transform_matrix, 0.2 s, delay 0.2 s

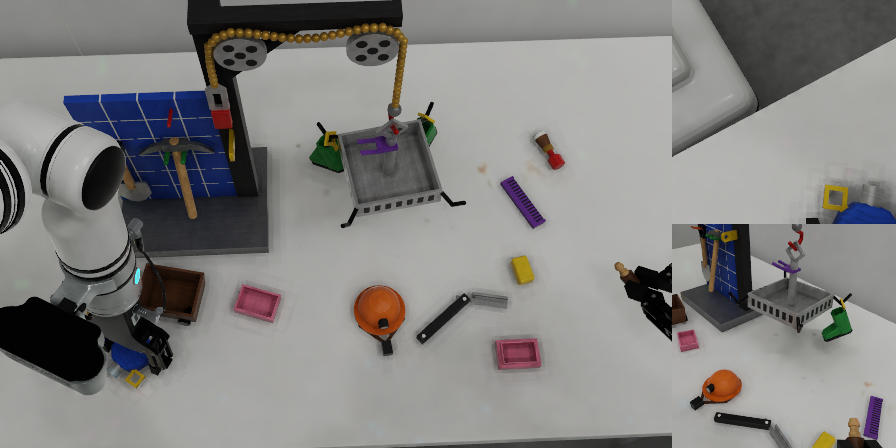R 306 -239 141, 55 59 -59, 73 -68 0, 11. L 304 254 17, -16 8 -98, 46 89 0, 53. Camera 102 53 794, 39 -2 -92, -6 -100 0
right matrix: 0.401 0.730 0.553 0.306 0.433 -0.683 0.588 -0.239 0.807 0.004 -0.590 0.141; gripper: 0.011
left matrix: -0.872 0.462 -0.162 0.304 0.456 0.887 0.079 0.254 0.180 -0.005 -0.984 0.017; gripper: 0.053

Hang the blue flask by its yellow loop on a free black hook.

right matrix: 0.400 0.731 0.553 0.306 0.433 -0.683 0.589 -0.239 0.808 0.004 -0.589 0.141; gripper: 0.000
left matrix: -0.872 0.463 -0.161 0.304 0.456 0.886 0.079 0.254 0.180 -0.005 -0.984 0.017; gripper: 0.030
